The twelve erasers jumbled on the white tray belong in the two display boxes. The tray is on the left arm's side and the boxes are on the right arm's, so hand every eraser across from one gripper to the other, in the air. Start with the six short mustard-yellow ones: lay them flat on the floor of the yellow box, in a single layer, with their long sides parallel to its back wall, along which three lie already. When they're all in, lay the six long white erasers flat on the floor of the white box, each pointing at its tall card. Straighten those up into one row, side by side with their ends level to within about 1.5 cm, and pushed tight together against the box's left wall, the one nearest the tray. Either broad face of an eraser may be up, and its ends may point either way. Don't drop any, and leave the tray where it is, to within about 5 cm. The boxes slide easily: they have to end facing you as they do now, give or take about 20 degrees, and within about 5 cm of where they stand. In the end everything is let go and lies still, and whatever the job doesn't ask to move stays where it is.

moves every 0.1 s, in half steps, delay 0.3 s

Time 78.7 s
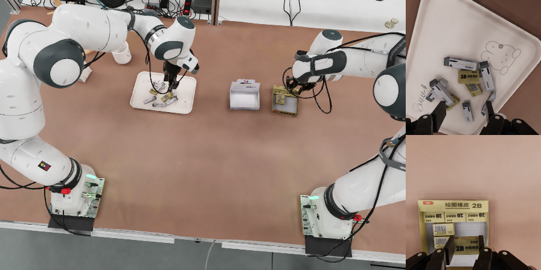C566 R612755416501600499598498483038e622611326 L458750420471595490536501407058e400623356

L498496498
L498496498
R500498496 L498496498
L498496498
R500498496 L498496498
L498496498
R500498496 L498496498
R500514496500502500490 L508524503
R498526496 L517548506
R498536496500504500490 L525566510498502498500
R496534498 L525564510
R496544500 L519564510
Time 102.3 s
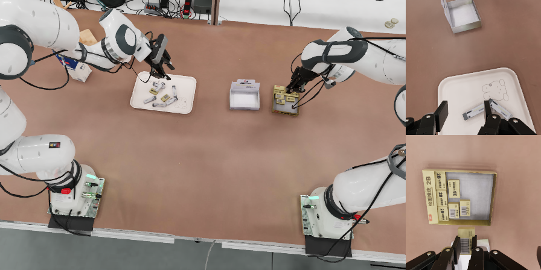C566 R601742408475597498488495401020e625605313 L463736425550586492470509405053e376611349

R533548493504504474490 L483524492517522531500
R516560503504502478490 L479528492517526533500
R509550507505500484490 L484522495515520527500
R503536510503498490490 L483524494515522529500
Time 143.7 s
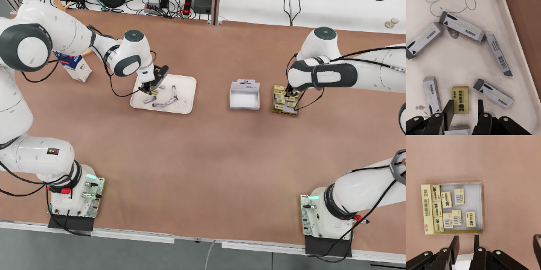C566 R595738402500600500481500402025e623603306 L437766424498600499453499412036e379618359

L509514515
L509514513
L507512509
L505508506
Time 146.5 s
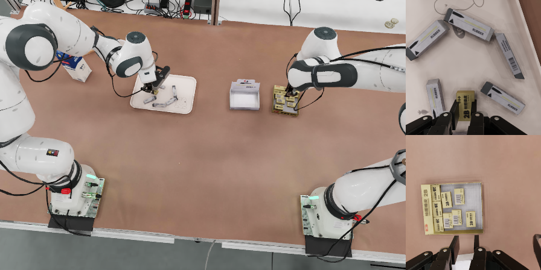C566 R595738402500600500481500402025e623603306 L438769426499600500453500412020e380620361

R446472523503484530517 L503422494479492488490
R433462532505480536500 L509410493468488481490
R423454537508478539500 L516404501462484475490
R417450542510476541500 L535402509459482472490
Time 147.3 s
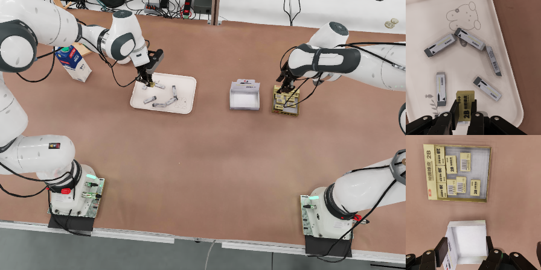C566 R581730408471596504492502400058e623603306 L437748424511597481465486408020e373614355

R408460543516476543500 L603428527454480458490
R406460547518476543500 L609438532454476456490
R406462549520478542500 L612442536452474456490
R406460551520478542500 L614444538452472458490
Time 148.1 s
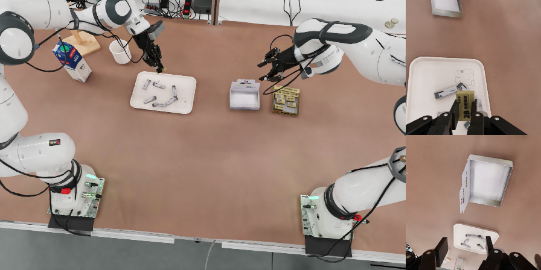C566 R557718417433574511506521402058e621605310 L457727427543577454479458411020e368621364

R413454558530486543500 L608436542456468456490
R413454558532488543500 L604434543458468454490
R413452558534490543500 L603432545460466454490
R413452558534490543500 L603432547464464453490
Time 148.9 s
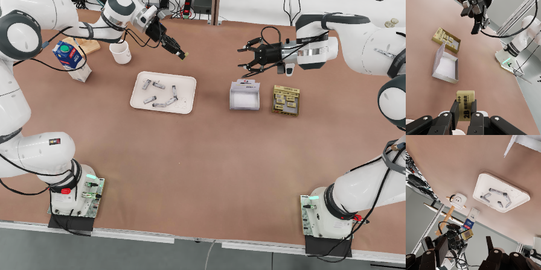C566 R533706427409537518503549413058e619610322 L484710432578539452486435425020e365632374

R448468549525500528500 L555464535487474463490
R456466544522500526500 L547468534489476467490
R460466542522500524500 L543468534491476467490
R464468542520502522500 L539472533491478471490
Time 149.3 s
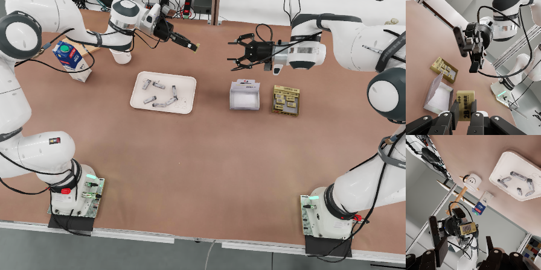C566 R523702432404521521496560420058e617613328 L495703435589523461487430430020e364635377

R473474537516502517500 L527480530494484474490
R477478534515502515500 L523482530494486476490
R481478532513502515500 L519482532496486478490
R481476532513502515500 L521480534496484478490
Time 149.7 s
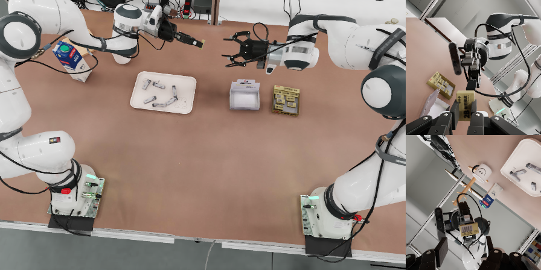C566 R518699434403512522491565424058e616616332 L500699436593514467486429431020e364636378

R479478532513502515500 L523480532496484478490
R479478532515502515500 L523482532496484476490
R479480532513502515500 L521484530496484478490
R485482530511502513500 L515488531496486480490
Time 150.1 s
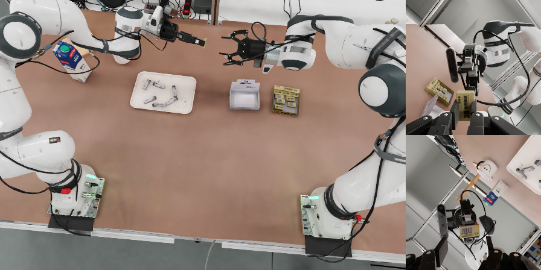C566 R516698435403508522489567426058e615617333 L502698437595510470485429431020e363638378

R488486527509502511500 L509490529496488482490
R492486525509502509500 L505492530497490484490
R494486525509502509500 L505492528497490486490
R494484523509502509500 L505492528497490486490
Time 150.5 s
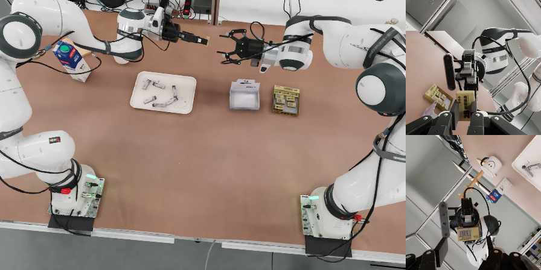C566 R514697436403505522487568428058e615618335 L504697437596506472485429431020e363638379

R496484522509502509500 L505492528497490486490
R496490520507502507500 L504496524497492488490
R497496516 L504500518497496490490
R499500508 L503500512497498494490
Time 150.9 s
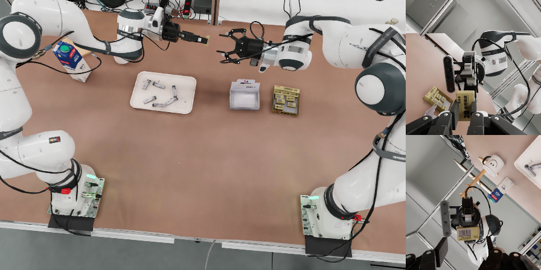C566 R514696437403502523485569430058e615619336 L505696439596504474484429431020e363639379

L505496510
L505494508
R500496496 L504494504
R500496496 L504496500
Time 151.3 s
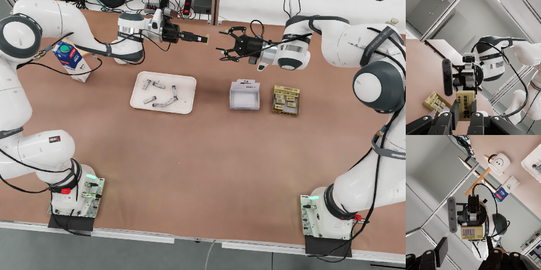C566 R513696440403499523483570431058e615620338 L504696440597500476483429432020e361642381

R502496496 L504500498
R502498498 L502502496
R502498498 L502504498
R502498498 L502504498
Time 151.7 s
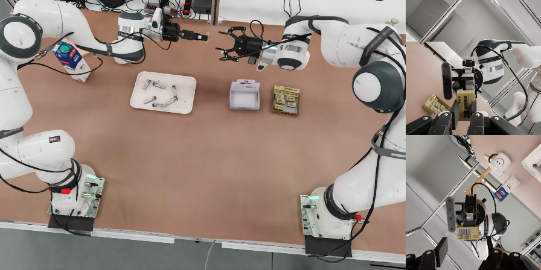C566 R513695440403499523483570431058e615621338 L505695441597499476483429432020e361642381

R502498498 L502504498
R502498498
R502498498
R502498498 L498504502
R502498498 L496502500
hold
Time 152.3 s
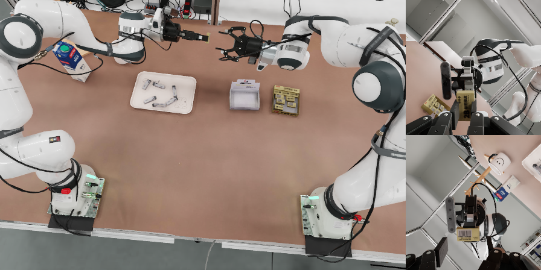C566 R513695440403499523483570431058e615621338 L505695441597499476482429432020e362642381

hold
R502502498
R502504496
R502504496
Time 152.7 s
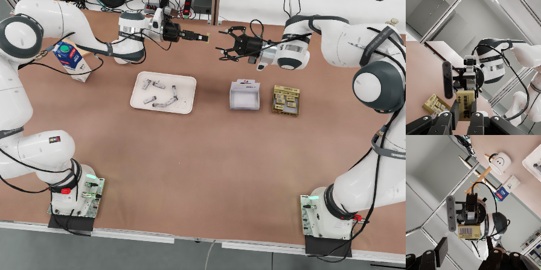C566 R513695440403499523483571431058e615620338 L505696441597499476483429432020e362643381

R488504501498502496500
R476504506497502494500
R472502507497502494500
R467498507 L500502496
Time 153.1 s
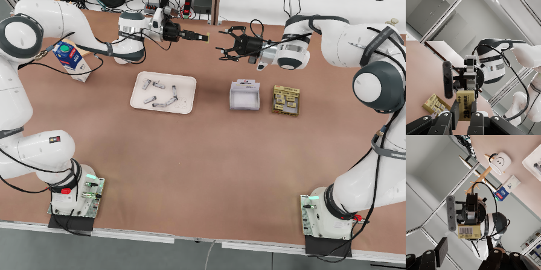C566 R513695440403499523483571431058e615620337 L505696441597500476483429432020e362642381

R465496511 L500502496
R465496515 L500502496
R467498517
R468502519
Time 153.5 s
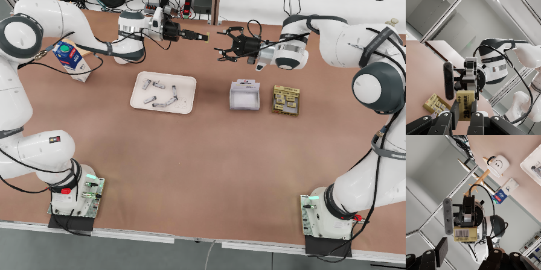C566 R510696439403502524484571431058e614620337 L505695441597500476483429432020e362642381

R468504519
R466506521
R470508521
R474510520
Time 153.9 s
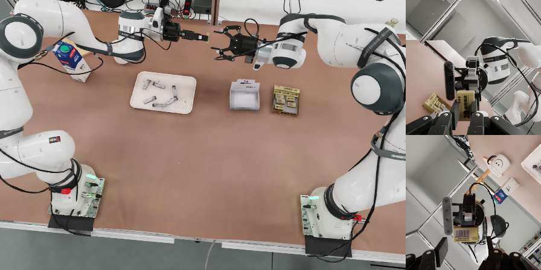C566 R508694439403503524485571431058e613620337 L505695441597500476483429432020e362642381

R480512520
R482514522
R484512520
R487508515
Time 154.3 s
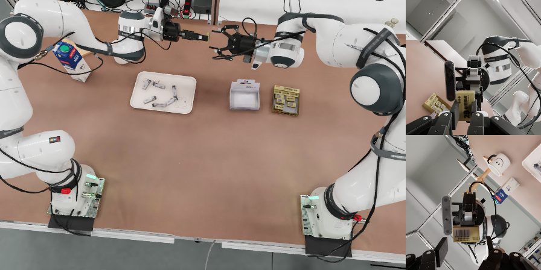C566 R506694440403503524485571431058e612621337 L505695441597500476483429432020e362642381

R493502509
R498498502
R502494498
R504494496
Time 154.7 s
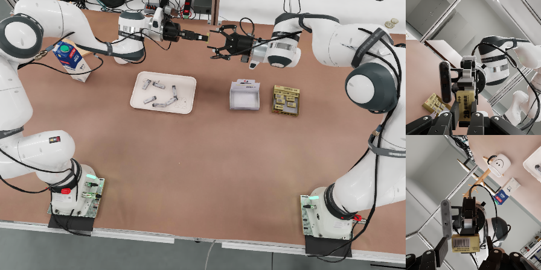C566 R504696442403502524484570431058e611623339 L505696441597500476483429432020e362642381

R503496494
R503496494
R503496494
R503496494
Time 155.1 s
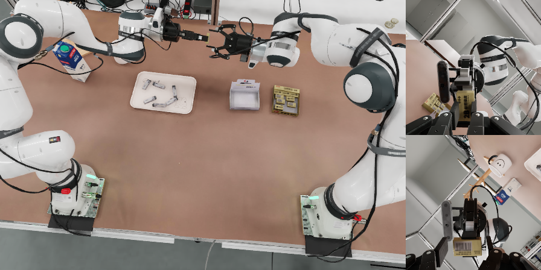C566 R504696443403502524484570431058e611623340 L505696441597500476483429432020e362642381

R503496494
R503496494
R503498494
R503500492
R503502492
R503504492
R501502494
hold
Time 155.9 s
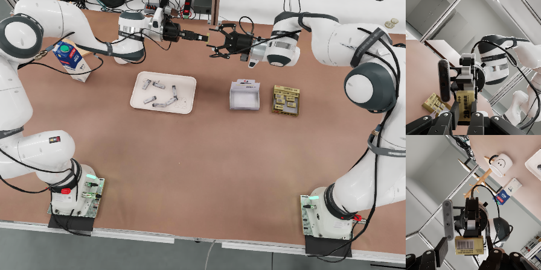C566 R504695443403502525484570431058e611623340 L505696441597500476483429432020e362642381

hold
hold
hold
hold
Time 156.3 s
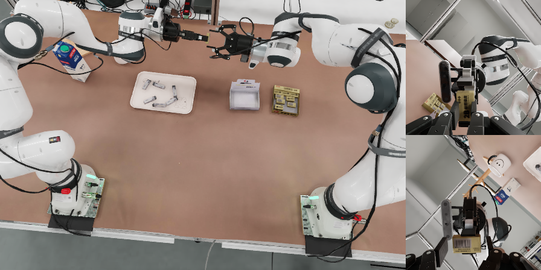C566 R504695442403502524484570431058e611623339 L505696441597500476483429432020e362642381

R500500502500500500460
R500500502500500500460
R500500502500500500460
R500500502500500500460
R500500502500500500460
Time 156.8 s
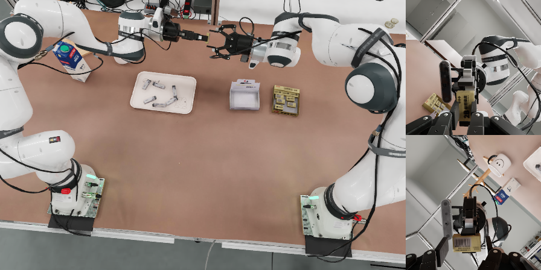C566 R504695442403502524484570431048e611623339 L505696441597500476483429432020e362642381

R500500502500500500461
hold
hold
hold
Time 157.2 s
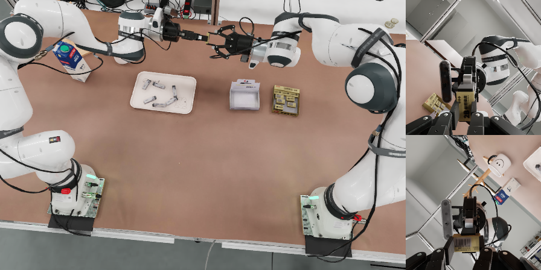C566 R504695442403502524484570431039e611623339 L505696441597500476483429432020e362642381

hold
L500500498500500500516
L500500498500500500516
L500500498500500500516
L500500500500500500509
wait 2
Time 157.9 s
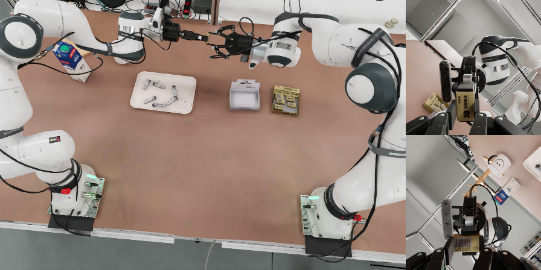C566 R504695442403502524484570431039e611623339 L505696441597500476483429432031e362642381

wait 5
R520500496500498498490 L482500506
R537500491 L465500509500500504500
R564504480501494484490 L441504509501504514500
R585508468500490474490 L422512505500510526500
R573504465500492476490 L434514498499510528500
R577506459499492472490 L433524492499510534500
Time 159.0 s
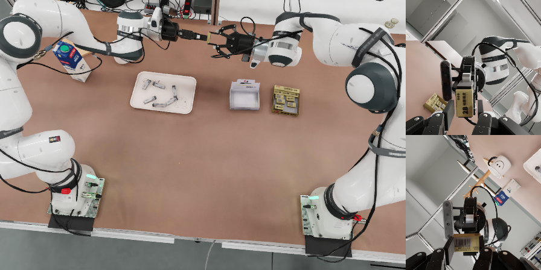C566 R507696443403505524486571431038e613622338 L502695443597500477484429431035e361640380

R576518449499488468490 L434536482500512538500
R575526447499488468490 L436542478500512540500
R582530448499488466490 L431546474500512542500
R585536446501486466490 L429550472500512544500
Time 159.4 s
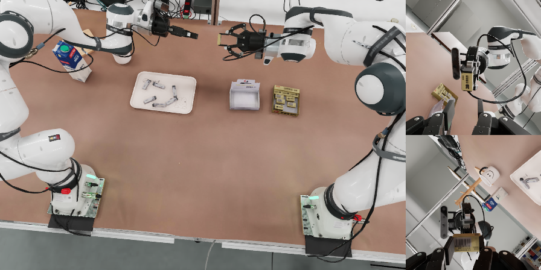C566 R519698440404518520499572430038e616617334 L492697443595513473490428432035e359635376

R579536446501486468490 L433548472500510542500
R579538446501486468490 L435552468502510542500
R579540444501486466490 L435554466502508544500
R573540447501486468490 L441552465504508542500
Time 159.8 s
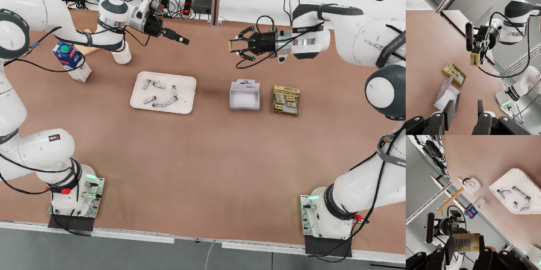C566 R531702436407535514516571431038e618613329 L482703440590530468500427431035e360629371

R573540447503486466490 L440554463504508542500
R577542445503484466490 L440556461506508544500
R571540445503484468490 L445554465506506542500
R575542445503484468490 L447554465508506543500
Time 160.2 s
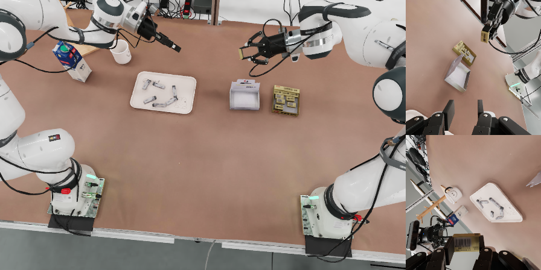C566 R543708431414550509533567434038e620611325 L473710436582546466510429430035e361623366

R577544445503482468490 L445554467510504545500
R573542445501484470490 L449552473512504543500
R575542445503484468490 L447552473514502543500
R577544443503482468490 L445552473516502545500
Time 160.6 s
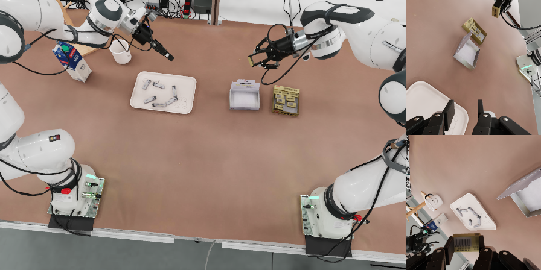C566 R554714426424565504549562439038e622609321 L465718430571560464520434428035e363618361

R571542445503482470490 L447550475516502543500
R573542443503482468490 L445550475518502543500
R577544443505482467490 L443548473520502542500
R573542445503482470490 L448546477520502538500
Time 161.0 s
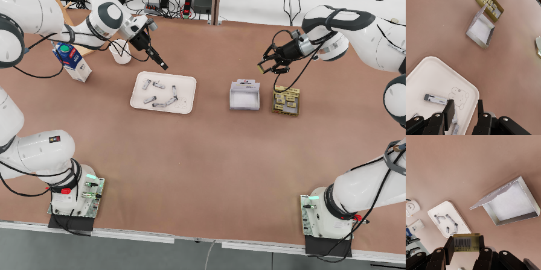C566 R566720421436576500564553444038e623608318 L457726425558574467530442424035e367614355

R575542443503482470490 L445544475520502538500
R577544441505480467490 L443544475522502540500
R573542443505482469490 L448540477522502538500
R573544441505482467490 L450540477524502538500
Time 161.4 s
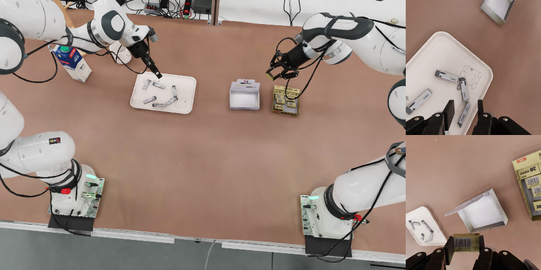C566 R577726417449586497576543451038e623606316 L449734420543586472538454420035e370611349

R577546441505480467490 L447540475526502538500
R571544443503480470490 L452536478523502534500
R573546443503480470490 L452534478525500534500
R575550443505480467490 L452534480525500532500
